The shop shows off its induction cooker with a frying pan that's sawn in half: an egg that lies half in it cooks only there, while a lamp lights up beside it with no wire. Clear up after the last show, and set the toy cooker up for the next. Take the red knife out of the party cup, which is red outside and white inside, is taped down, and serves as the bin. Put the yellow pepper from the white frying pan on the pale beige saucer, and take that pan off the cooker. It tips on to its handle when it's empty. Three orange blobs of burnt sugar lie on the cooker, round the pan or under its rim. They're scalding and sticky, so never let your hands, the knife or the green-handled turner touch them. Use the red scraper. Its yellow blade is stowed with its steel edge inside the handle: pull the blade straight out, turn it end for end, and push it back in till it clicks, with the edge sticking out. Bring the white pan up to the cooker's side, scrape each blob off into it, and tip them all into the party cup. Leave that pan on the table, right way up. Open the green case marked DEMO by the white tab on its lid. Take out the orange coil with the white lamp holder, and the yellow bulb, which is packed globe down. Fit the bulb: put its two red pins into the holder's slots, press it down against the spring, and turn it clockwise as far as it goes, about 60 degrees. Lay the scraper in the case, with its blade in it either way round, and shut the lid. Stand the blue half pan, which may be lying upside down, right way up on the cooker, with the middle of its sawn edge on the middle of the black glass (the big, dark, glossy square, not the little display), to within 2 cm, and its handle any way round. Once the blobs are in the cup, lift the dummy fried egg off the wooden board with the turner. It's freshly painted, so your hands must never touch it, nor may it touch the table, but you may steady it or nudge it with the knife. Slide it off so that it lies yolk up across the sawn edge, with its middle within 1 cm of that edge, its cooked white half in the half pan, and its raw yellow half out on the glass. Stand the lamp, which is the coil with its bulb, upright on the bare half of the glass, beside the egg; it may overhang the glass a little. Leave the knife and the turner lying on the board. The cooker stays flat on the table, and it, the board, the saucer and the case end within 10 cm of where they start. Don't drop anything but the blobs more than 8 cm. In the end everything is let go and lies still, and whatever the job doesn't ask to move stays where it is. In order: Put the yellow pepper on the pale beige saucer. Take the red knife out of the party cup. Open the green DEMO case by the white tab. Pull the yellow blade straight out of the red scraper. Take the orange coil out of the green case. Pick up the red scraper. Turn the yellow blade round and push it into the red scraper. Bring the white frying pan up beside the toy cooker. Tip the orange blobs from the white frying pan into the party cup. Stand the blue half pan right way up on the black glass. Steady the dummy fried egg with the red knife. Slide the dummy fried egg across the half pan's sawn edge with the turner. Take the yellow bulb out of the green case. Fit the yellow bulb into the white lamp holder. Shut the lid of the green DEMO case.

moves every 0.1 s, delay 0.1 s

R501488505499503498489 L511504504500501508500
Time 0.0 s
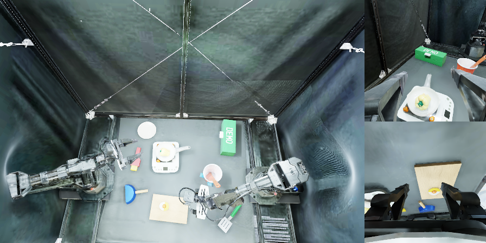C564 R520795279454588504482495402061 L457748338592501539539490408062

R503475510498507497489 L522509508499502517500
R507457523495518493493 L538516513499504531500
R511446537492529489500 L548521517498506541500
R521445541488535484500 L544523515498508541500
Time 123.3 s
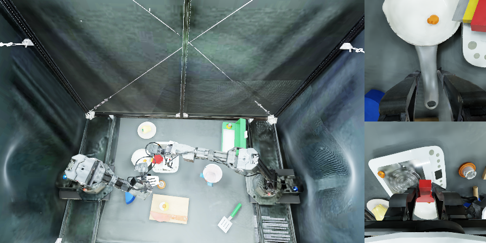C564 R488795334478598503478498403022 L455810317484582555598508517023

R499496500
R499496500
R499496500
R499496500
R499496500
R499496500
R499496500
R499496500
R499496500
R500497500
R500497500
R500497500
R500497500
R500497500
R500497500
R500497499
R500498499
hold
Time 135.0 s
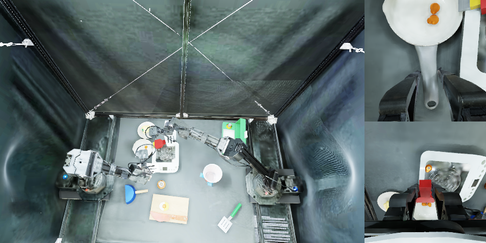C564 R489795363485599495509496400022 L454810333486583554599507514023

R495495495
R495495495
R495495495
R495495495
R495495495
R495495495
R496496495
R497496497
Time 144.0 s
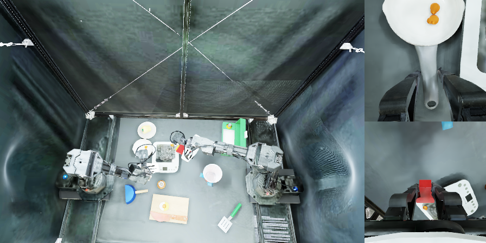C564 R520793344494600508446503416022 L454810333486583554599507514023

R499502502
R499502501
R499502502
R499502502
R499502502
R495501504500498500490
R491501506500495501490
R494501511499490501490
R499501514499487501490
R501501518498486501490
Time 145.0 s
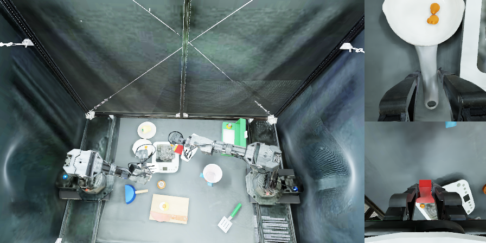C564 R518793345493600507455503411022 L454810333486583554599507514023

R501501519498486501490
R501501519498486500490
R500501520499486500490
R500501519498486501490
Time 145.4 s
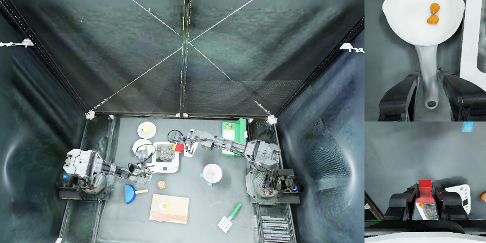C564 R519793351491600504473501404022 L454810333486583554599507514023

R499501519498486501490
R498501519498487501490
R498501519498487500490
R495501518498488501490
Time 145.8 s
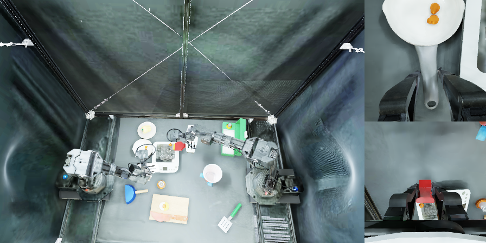C564 R518793356490600500492500400022 L454810333486583554599507514023

R494501517498489501490
R487501511499493501490
R482501505
R478500501
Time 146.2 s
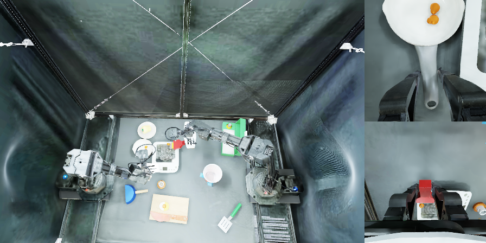C564 R516793361490599498504499400022 L454810333486583554599507514023

R476500499
R475499497
R475499496
R474499497
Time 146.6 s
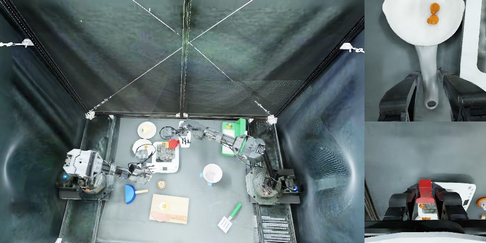C564 R508794362490599498504498400022 L454810333486583554599507514023

R475499497
R475498497
R475498496
R476498496
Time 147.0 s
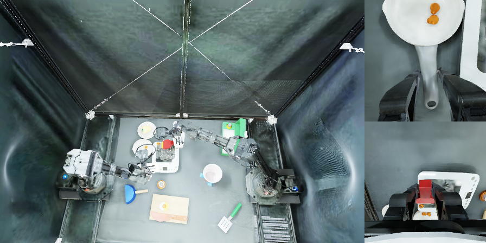C564 R500794361490599498504498400022 L454810333486583554599507514023

R478498496
R485498497
R488497498
R488498498
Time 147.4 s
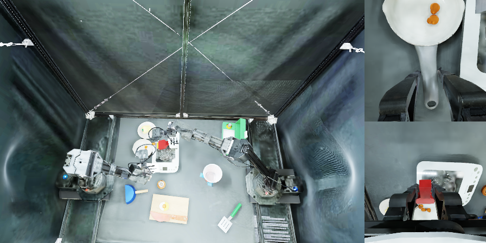C564 R494794361490599498504498400022 L454810333486583554599507514023

R488497498
R491497497
R492498497
R491498497
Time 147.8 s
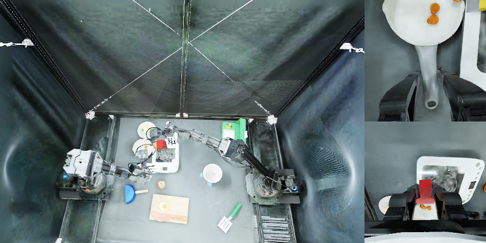C564 R491794361490599498504498400022 L454810333486583554599507514023

R489497497
R490496498
R493496498
R495495498
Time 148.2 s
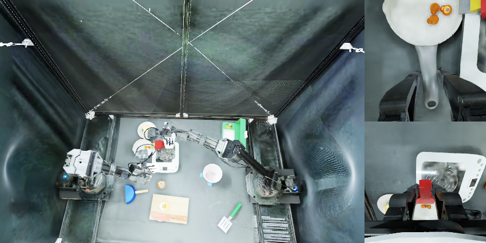C564 R489795360491600497504498400022 L454810333486583554599507514023

R497495498
R498495499
R498495499
R498495499
R498495499
R498495499
R498495499
R498495499
R498495499
R498495499
R498496500
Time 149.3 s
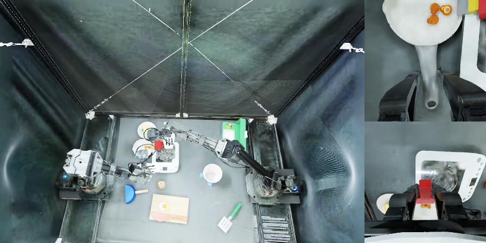C564 R488795360491600497504498400022 L454810333486583554599507514023

R499496500
hold
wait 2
R501490500 L497494500
R502482500 L492487499
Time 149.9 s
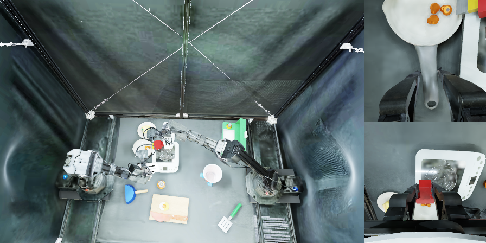C564 R488794360490599498504498400022 L454810333486583554599507514023

R505468499 L494470499499501500490
R508455497 L496456499
R521446507500494499490 L510450492499506499490
R532442517500489498490 L523449485500510498490
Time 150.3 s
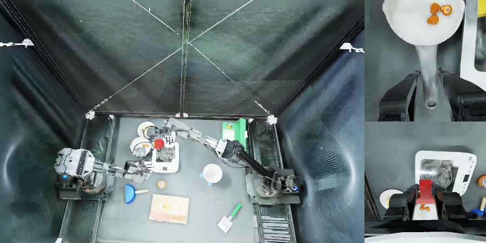C564 R490785359492600497506497400022 L452800333486583553599509513023

R547464535499483495490 L537455476499516497490
R557487550497479493490 L544461471499520497490
R565504553495478491490 L549466469498522497490
R570511548493477490490 L551468468499522496490
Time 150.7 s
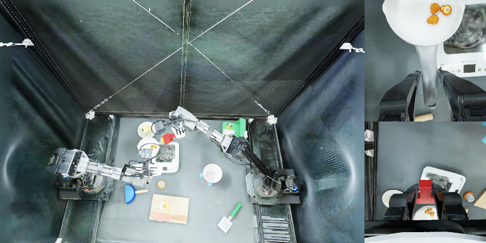C564 R504775369499600494530494405022 L464786326497584554600507494023

R572511538490476492490 L551472467499522497490
R573511532488475493490 L553473466499523497490
R576512526486476495490 L554475466499524497490
R578512521485476496490 L554477465498524496490
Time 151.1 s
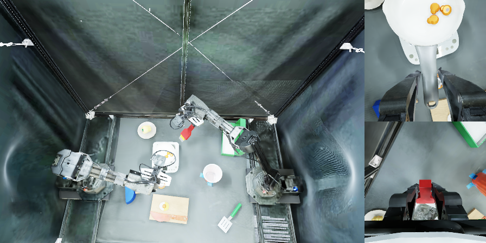C564 R528779382512598485557480421022 L480777315512585551594506468023

R580512513484476498490 L555479464498524496490
R580512507482476500490 L556479463498524495490
R580512498480476502490 L557481463498524495490
R581512492479477504490 L557483462498524495490
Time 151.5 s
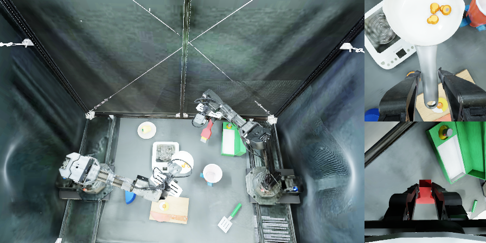C564 R554783386520594472579467448022 L498772304527586544581504442023

R573516486480480505490 L557486462498525495490
R565520483481483506490 L557488461497525495490
R544525485486489503490 L553496463497523495490
R527529489491494501490 L550502465497521495490
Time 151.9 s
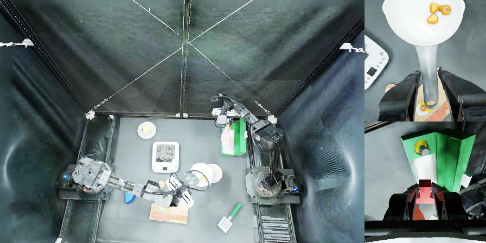C564 R576788383523588458591466477022 L516770292540586532561501421023

R513521492495497500490 L535509474498515495490
R508513494496499499490 L522513483498509495490
R507509495496500498490 L512506490499504496490
R507507495496500498490 L507500494499503497490
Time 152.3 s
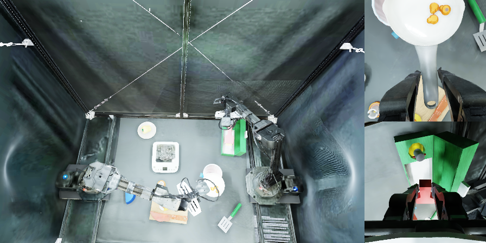C564 R580793382523587457592467481022 L526776285546586523549498413023

R506507495496500498490 L503496496
R507507495496500498490 L503493496
R507507495496500498490 L502493497
R507507495496500498490 L502493497
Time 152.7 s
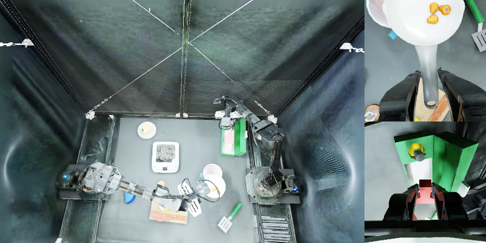C564 R580793382523587457592467481022 L526777284546586523548497412023

R507507495496500498490 L502493497
R507507495496500498490 L502493497
R507507495496500498490 L501494497
R507507495496500498490 L500495498
R507507495496500498490 L500495498
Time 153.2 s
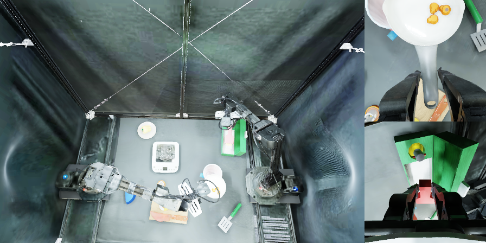C564 R580793382523587457592467481022 L527777284547585522547497412023

R507507495496500498490 L500494499
R507507495496500498490 L500494498
R507507495496500498490 L500494498
R505506496496500499490 L500494499
R504504498 L500494498
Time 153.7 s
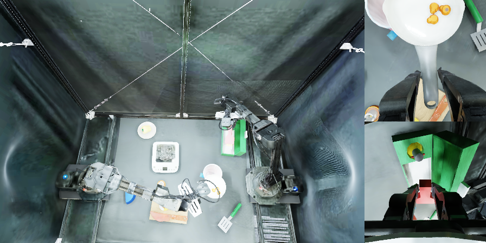C564 R580793381523586455592466482022 L527777284547585522547497412023

R502503498 L500494498
R502502499 L500494498
R501501499 L500494499
R501501499 L500495500
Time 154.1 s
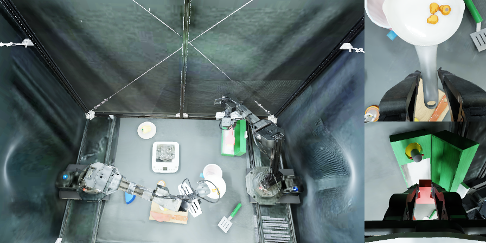C564 R581794381524586454592465482022 L527777284547585522547497412023

R501501499 L500496500
R501501499
R501502499
R501502499
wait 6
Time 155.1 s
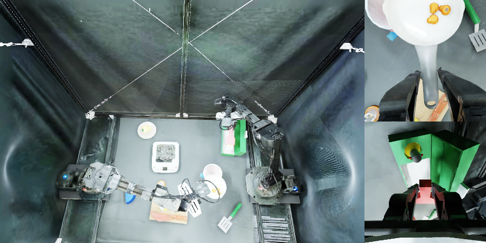C564 R581794381524585453592465483022 L527776284548585522547496412023

hold
R499509498 L500494501492499500490
R499519497501501500490 L500488501483499500490
R499523497 L501480506475499500490
R498521498 L503478513470498500490
R499518499 L503477516468498500490
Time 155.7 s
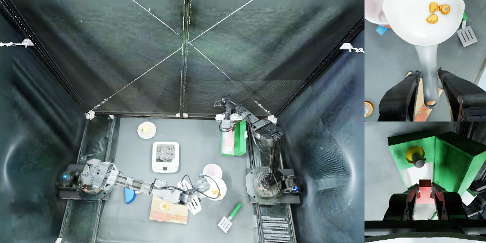C564 R582801380523585453592465482022 L526771284547588500546476414023

R498517500 L503477514467498500490
R498511500 L503478513468498500490
R498506500 L503479514468498500490
R498502499 L503480515471499500490
